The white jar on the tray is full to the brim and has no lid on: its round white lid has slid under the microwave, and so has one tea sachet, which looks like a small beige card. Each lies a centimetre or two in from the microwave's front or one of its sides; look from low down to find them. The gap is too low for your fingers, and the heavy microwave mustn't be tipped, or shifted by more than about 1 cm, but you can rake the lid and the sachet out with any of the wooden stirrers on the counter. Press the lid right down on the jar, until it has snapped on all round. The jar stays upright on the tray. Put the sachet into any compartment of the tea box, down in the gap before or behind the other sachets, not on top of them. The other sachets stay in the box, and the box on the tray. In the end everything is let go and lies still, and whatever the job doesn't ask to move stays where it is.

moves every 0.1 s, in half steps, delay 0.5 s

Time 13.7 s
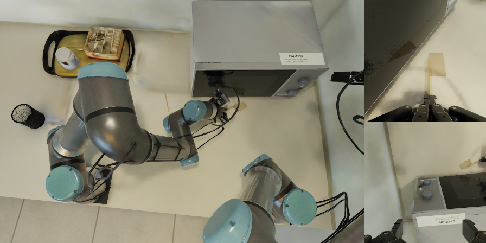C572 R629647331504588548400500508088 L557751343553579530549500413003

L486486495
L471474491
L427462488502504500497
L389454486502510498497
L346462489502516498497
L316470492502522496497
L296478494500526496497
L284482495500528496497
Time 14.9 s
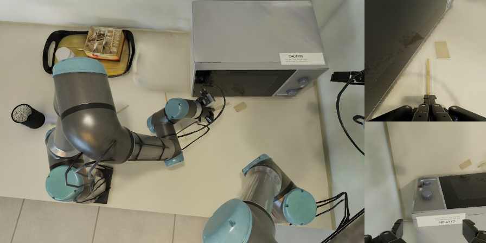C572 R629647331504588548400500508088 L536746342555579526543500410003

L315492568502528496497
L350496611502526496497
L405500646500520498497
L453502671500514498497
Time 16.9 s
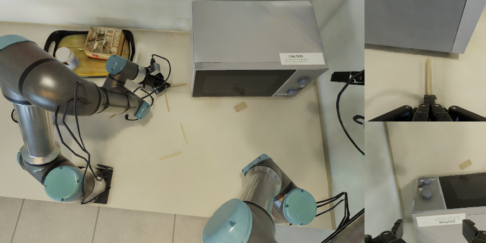C572 R629647331504588548400500508088 L488749374562578510516500401003

L538508505500502504497
L559508509
L577508513
L587506514
L593504514
L591504514
L587504514
L573506510
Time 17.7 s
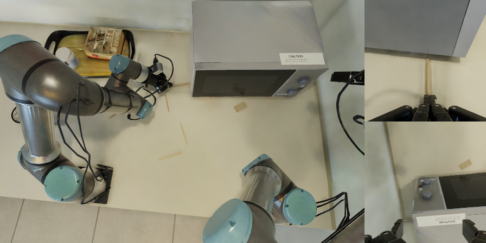C572 R629647331504588548400500508088 L493749375562578510516500401003

L561506509
L541506510500488502497
L525504512500476502497
L513504515500464502497
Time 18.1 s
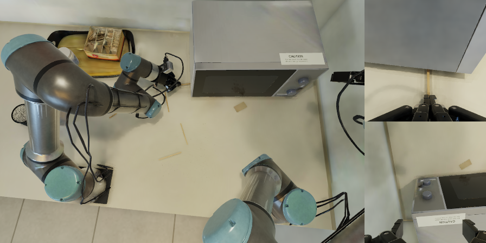C572 R629647331504588548400500508088 L504749377561578510515501401003

L504502518500454500497
L498502522500448500497
L496502526500444500497
L493502530500444500497
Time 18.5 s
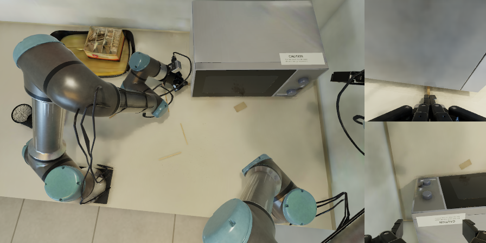C572 R629647331504588548400500508088 L511750379561579511518500402003

L491500535500442500497
L488500543500444500497
L486500549500444500497
L477500554500450500497
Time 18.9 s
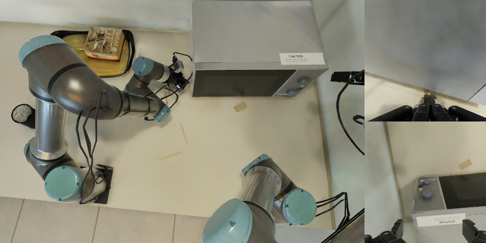C572 R629647331504588548400500508088 L511750381557579523536501407003

L471500558500456500497
L461500555500468498497
L453502552500478500497
L452502546500486500497
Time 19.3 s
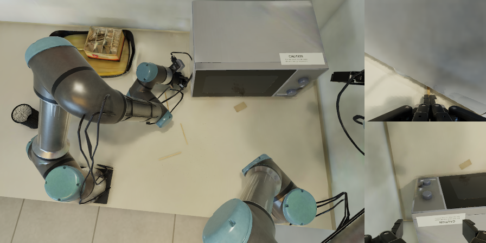C572 R629647331504588548400500508088 L510750386550579535557501418003

L453502538500492500497
L464502527
L477502516
L487502509
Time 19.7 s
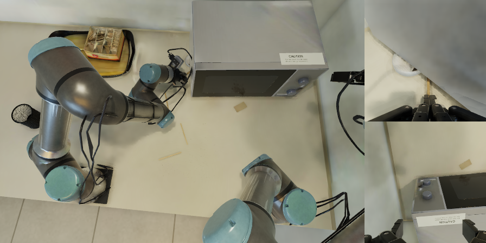C572 R629647331504588548400500508088 L507750392544579543570501428003

L494502503
L496502502
hold
hold
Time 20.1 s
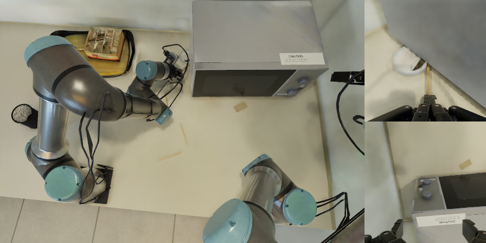C572 R629647331504588548400500508088 L502750396542579545572501431003

hold
hold
hold
L507500513500496500497
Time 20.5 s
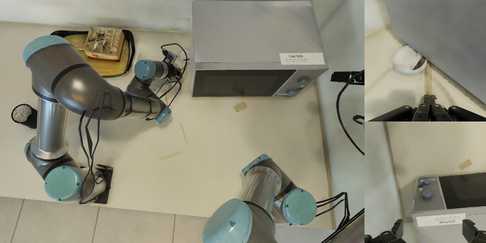C572 R629647331504588548400500508088 L501750397542579545572501431003

L514500523500492500497
L507500535500488500497
L500500542500484500497
L486500543500480500497
L476498542500478500497
L470498540500480500497
L469498535500480500497
L476500526500486500497
L483500517500490500497
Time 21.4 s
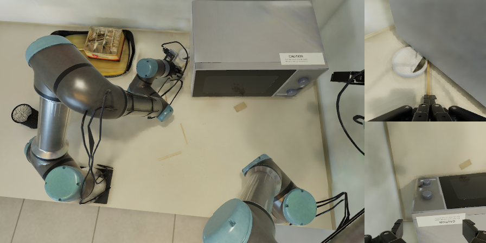C572 R629647331504588548400500508088 L502750401540579547576501435003

L489500509
L495500506
hold
hold
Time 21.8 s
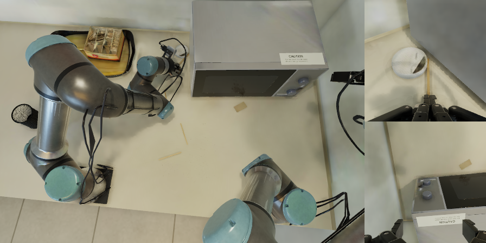C572 R629647331504588548400500508088 L498750406536579550581501441003

hold
hold
hold
hold
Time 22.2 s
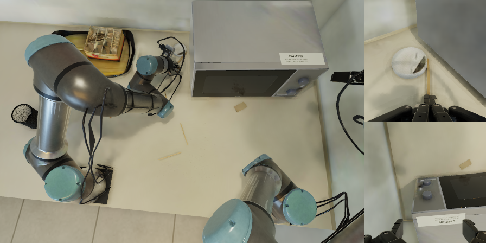C572 R629647331504588548400500508088 L497750407535579551582501443003

L491490483
L483480466
L475470424498500502497
L472460387
L475462347494498503497
L481468320492496503497
L487472302490496505497
L490478292489494507497
L498480289489492507497
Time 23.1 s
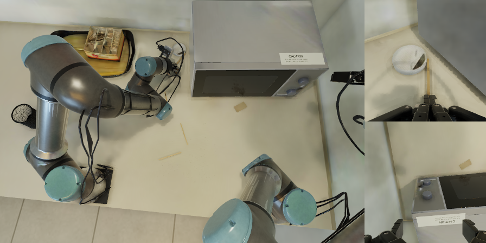C572 R629647331504588548400500508088 L495748402534579551582501443003

L504482288489490507497
L518484291490486505497
L532486294492484505497
L551488300492478505497
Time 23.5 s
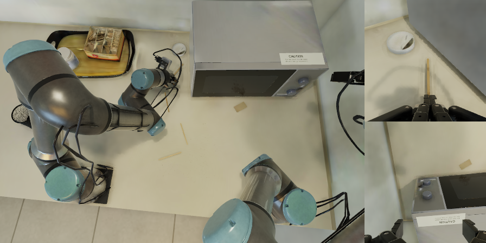C572 R629647331504588548400500508088 L493745380532582548583500445003

L567490307494474503497
L586492317494470503497
L600494324496466502497
L609496331500464500497
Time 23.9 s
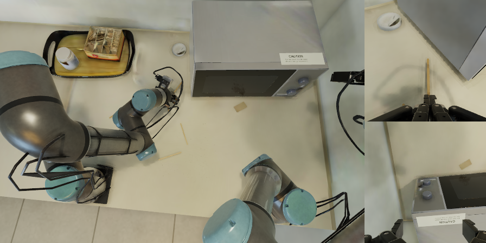C572 R629647331504588548400500508088 L494743355527585546586500449003

L615496333502462500497
L615500335506464499497
L613504335508464499497
L609512335514466497497
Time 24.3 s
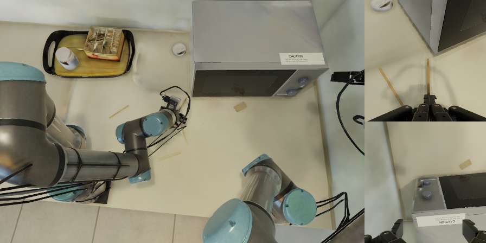C572 R629647331504588548400500508088 L503742332520587545591500459003

L605516336518468496497
L598520338522470496497
L592522341524472496497
L578528360522478496497
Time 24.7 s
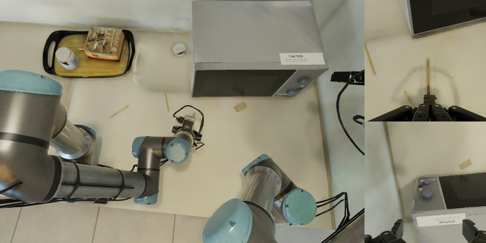C572 R629647331504588548400500508088 L517742312513586549596501474003

L567532379520480496497
L545536416516488497497
L529540444510492499497
L515530469506496499514
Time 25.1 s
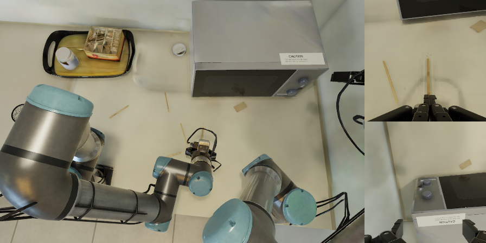C572 R629647331504588548400500508088 L530744293507582556599501487003

L507522485502498500513
L503512492502500500513
L502506496500500500513
L502502498
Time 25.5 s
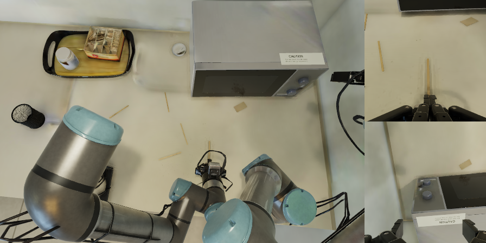C572 R629647331504588548400500508088 L537748280503577563600500495003

hold
hold
hold
hold
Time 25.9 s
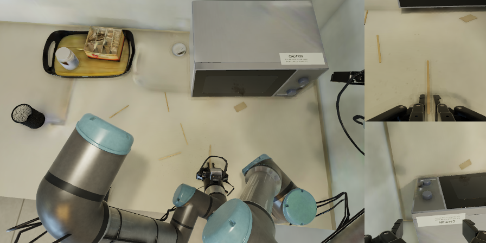C572 R629647331504588548400500508088 L538750278503577564600500495016

hold
L500482502500498498500
L500462502
L500452522488476477500
L503446540478454458500
L505456563467432439506
L505466577460416424506
L508474589455406416509
L512478595451402411509
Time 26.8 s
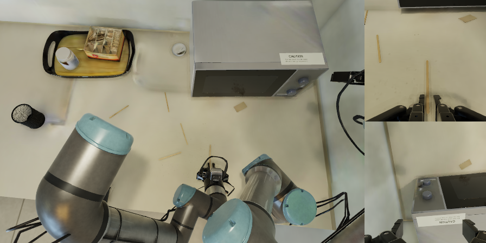C572 R629647331504588548400500508088 L538748278503577564600499496016

L521480604450400407507
L530482613448398407507
L545486624448400405508
L557488633446400405508
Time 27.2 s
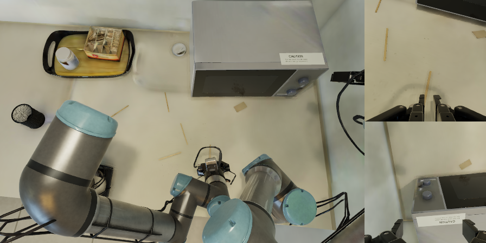C572 R629647331504588548400500508088 L539743285507584554593475526022

L574494647446402405507
L585496658444404405507
L600498669444404403507
L611500678444406403507
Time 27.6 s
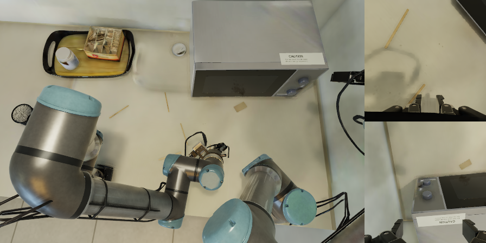C572 R629647331504588548400500508088 L542741298521589541560455567028

L613502676446412407507
L612506672449416411507
L596520647460434428500
L582536622469450445500
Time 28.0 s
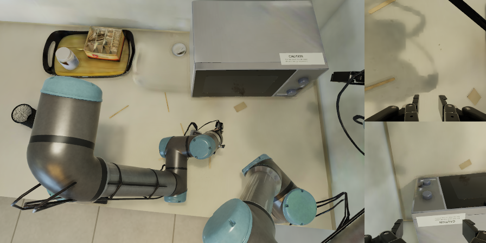C572 R629647331504588548400500508088 L552741315541585534509460591035

L561542588481468466500
L545544560488482481500
L527532536493490489500
L516522521496496496500
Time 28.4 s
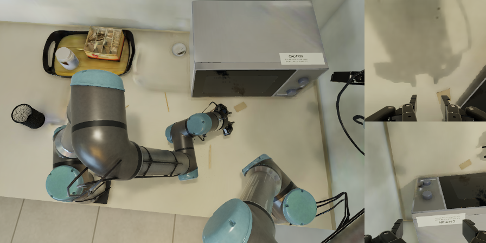C572 R629647331504588548400500508088 L566741336559573535463486592042

L507512511
L503508506
L500504504
hold
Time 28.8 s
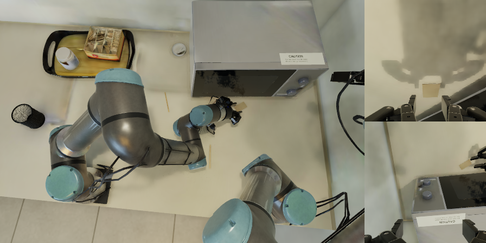C572 R629647331504588548400500508088 L573746346564567537451499587043

hold
hold
hold
hold
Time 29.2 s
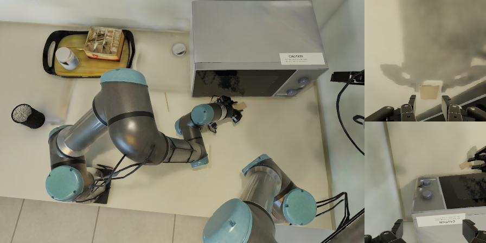C572 R629647331504588548400500508088 L574747347565567537450500587043

L504512500
L508522503
L508526503
L508524503
L504518500
L502514500
L502508500
L502504500
L502502500500500500471
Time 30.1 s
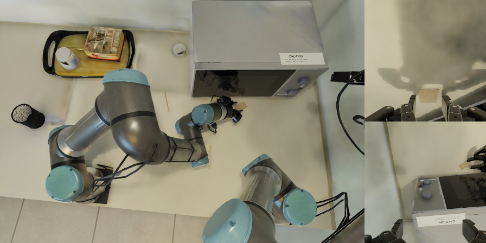C572 R629647331504588548400500508088 L574750348564567537450500587043

L502500500500500500471
L500500500500500500471
hold
L500502500500500500483
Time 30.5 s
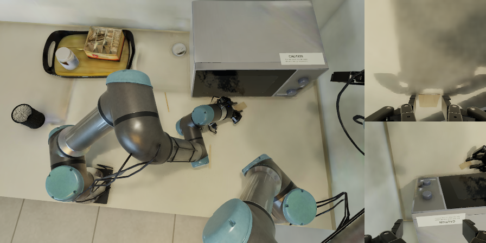C572 R629647331504588548400500508088 L575751348564567537450500587043

L500500500500500500483
L496488496500500500483
L493478491
L470448473
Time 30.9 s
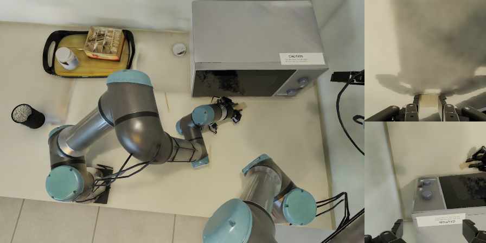C572 R629647331504588548400500508088 L575751348565567537450500587031

L451418458498498500490
L401406455492492505490
L359402458485488509490
L320414470479482514490
L293426480475478516490
L278436489472476518490
L270442494470474520490
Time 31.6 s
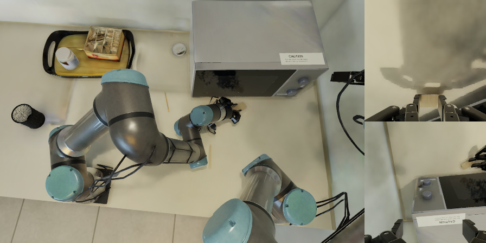C572 R629647331504588548400500508088 L571745345564567537450500587031

L267446502468474519490
L264450508468474521490
L265454522468474521490
L266456532466472521490
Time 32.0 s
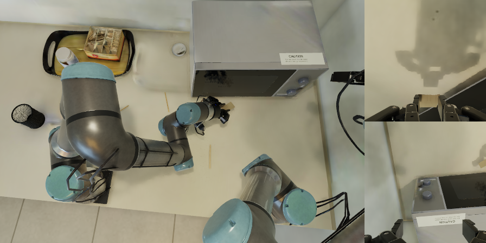C572 R629647331504588548400500508088 L549735341557574535443505582031

L269460548466472521490
L272464559466472521490
L277468573466472521490
L280470583466472521490
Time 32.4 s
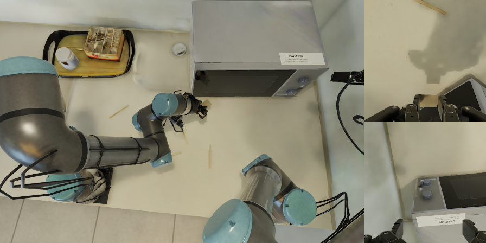C572 R629647331504588548400500508088 L522729342547583530434510575031

L287470596466472521490
L290472604466472521490
L293476615466472521490
L297478621466472521490
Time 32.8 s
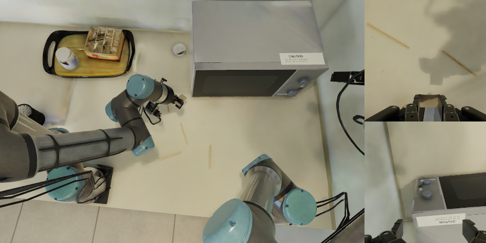C572 R629647331504588548400500508088 L494725348535591523425513565031

L300482629466472521490
L304484634466472521490
L307486638466472521490
L309488642466474521490
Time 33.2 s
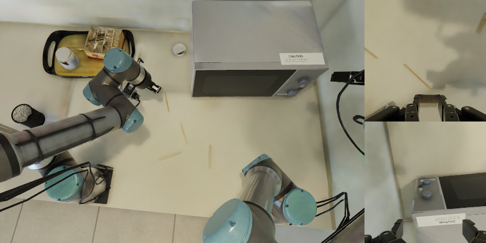C572 R629647331504588548400500508088 L469721360525596513417514554031

L311488644466474519490
L311490646466474521490
L313490646468474521490
L313490646468474521490
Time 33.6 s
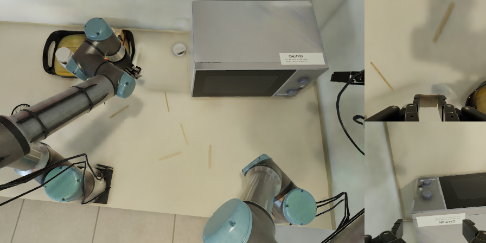C572 R629647331504588548400500508088 L445720376515599502410513541031

L319490641468474519490
L323492637468474519490
L345492619473478516490
L367494601477482514490
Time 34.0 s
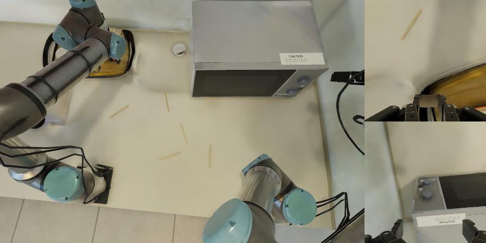C572 R629647331504588548400500508088 L423718394506599489405510530031

L395496579483486513490
L416496563485488509490
L444498541491492507490
L466498525494494503490
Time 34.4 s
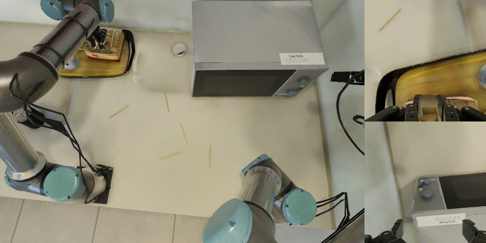C572 R629647331504588548400500508088 L402717411500597476402505518031

L481498514
L489498507
L494498503
hold
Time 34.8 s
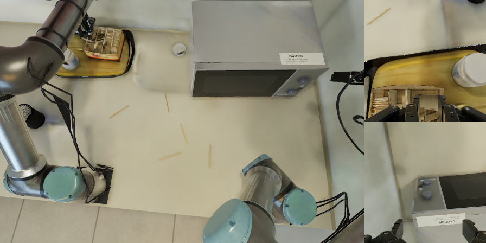C572 R629647331504588548400500508088 L390717420497595469401501512031

hold
hold
hold
hold
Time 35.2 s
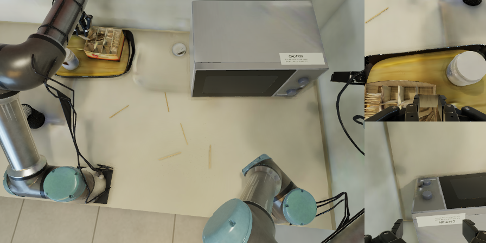C572 R629647331504588548400500508088 L388717422497595468401501511031

hold
L506512482
L511524467
L511548467
L511566471
L508576481
L505578488
L505566494
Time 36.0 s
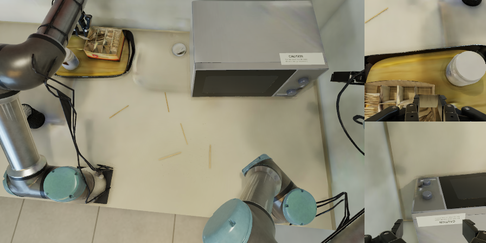C572 R629647331504588548400500508088 L387718421497594467401500510031

L502556498
L502540498
L502524500
L502514498500500502514
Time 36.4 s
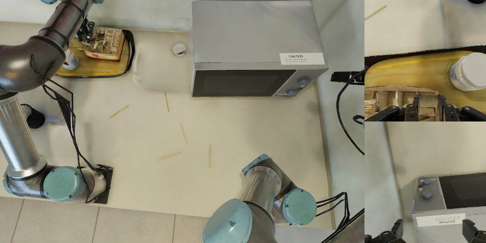C572 R629647331504588548400500508088 L388725418497595467401500510031

L502508498500500502512
L502504498500500502512
L502504498500500500512
hold
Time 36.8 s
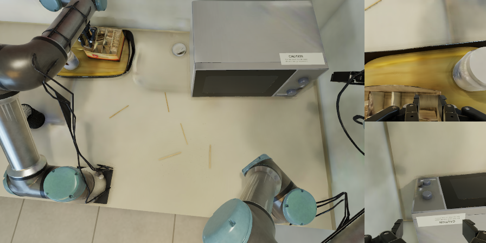C572 R629647331504588548400500508088 L388731418497595468401500510031

hold
hold
hold
hold
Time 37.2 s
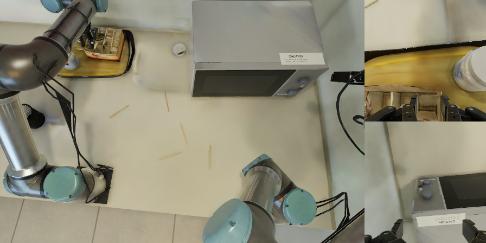C572 R629647331504588548400500508088 L389732418496595468401500510044

hold
L500478500
L502458500
L544446504506514497500
L586438509511528491500
L637458516519544484510
L677480519524556478510
L703498520528566474516
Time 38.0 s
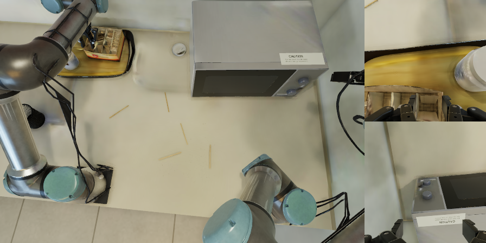C572 R629647331504588548400500508088 L389732417497594467401500510043

L717508521530570473515
L725514522532572473512
L727516522532574473511
L729518520533574471511
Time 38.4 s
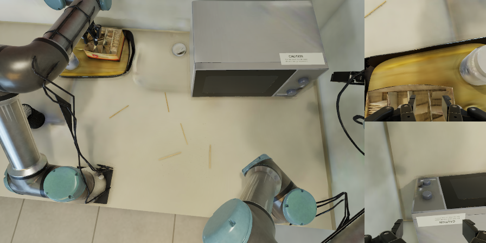C572 R629647331504588548400500508088 L400726419497596473403504523044

L731518520533574471511
L731518520533574471512
L731518520533574471511
L731522520532574473512
